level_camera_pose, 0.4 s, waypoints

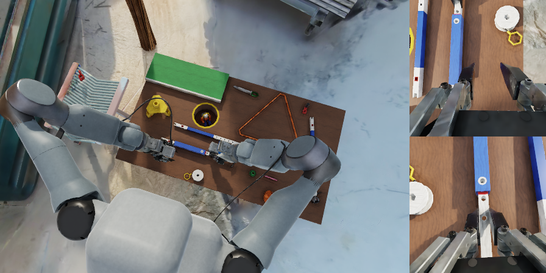R 32 1366 247, -47 87 13, 30 1 96, 14. L -132 1295 227, 48 88 -8, -27 5 -96, 36. Camera 1541, 0 97 24, 100 0 0
R508842312453587513530501596014 L467824307548588492473505404036

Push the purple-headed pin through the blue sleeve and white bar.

R508844312453587514529501596000 L467824307547588492474506404037
